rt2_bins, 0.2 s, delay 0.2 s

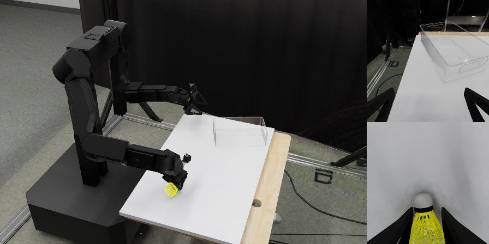R 498 -283 21, 9 16 -98, 94 -35 3, 39. L 449 234 94, 94 3 -35, 3 -100 1, 99. Camera 955 -1466 1218, -28 78 -56, 94 34 0

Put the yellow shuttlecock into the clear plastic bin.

0 128 128 128 129 128 129 176 128 128 128 128 128 128 2
